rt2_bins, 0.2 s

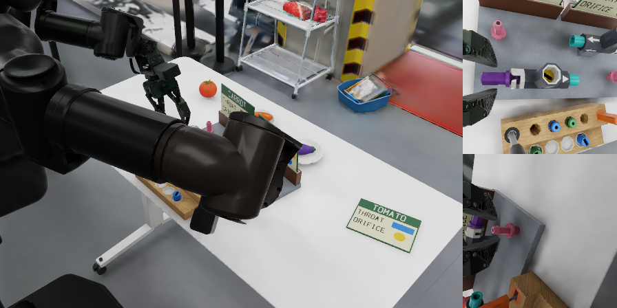R 414 -215 82, 59 24 -77, -38 93 0, 31. L 460 90 81, 10 -39 -91, -98 10 -15, 35. Camera -183 -805 890, 53 56 -64, 73 -69 1

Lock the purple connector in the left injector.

0 128 128 128 128 128 128 171 128 128 128 128 128 128 159
